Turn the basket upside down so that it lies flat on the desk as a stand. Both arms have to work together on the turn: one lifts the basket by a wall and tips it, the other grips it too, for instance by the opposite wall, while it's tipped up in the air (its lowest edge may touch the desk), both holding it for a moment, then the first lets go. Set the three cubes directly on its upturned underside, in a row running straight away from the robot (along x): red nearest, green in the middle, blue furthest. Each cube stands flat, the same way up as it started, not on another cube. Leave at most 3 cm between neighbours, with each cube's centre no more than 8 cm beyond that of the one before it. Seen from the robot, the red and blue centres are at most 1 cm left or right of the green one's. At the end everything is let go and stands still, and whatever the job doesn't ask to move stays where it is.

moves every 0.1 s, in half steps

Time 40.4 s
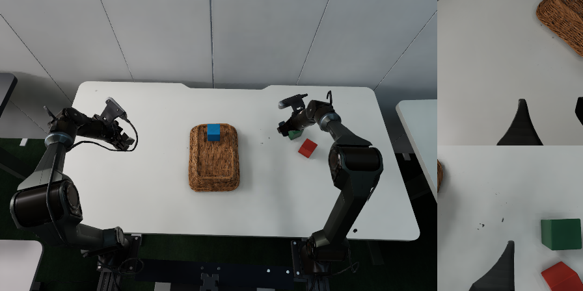C562 R574714392488593534592498539081 L424688366532588534571501429056

R537504501497492503500
R533502502499494502500
R527502502
R521500503499496502500
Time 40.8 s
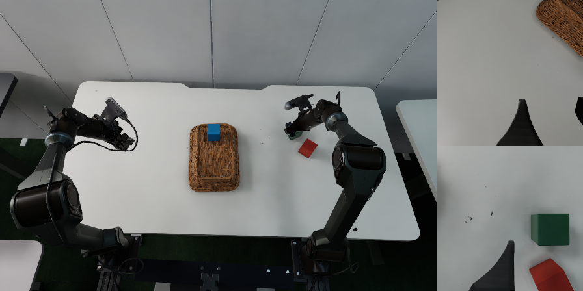C562 R579715392487594533591498542081 L424688366532588534571501429056

R517500502
R515498503499496502500
R515498503
R515498503499496502500
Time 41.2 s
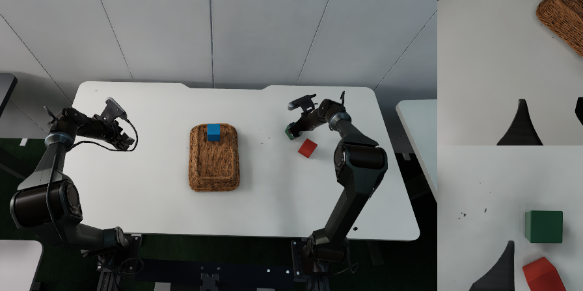C562 R583716393487594532590497544081 L424688366532588534571501429056

R513498501
R506498501
hold
R498496500
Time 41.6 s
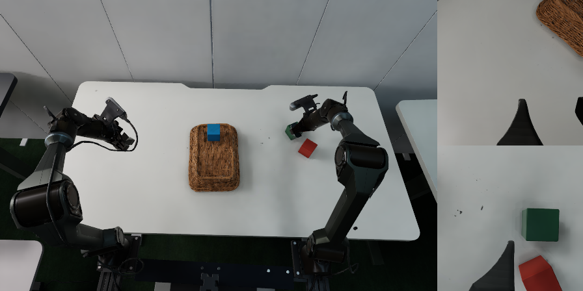C562 R584716393487594532589497545081 L424688366532588534571501429056

R498496500
hold
hold
hold
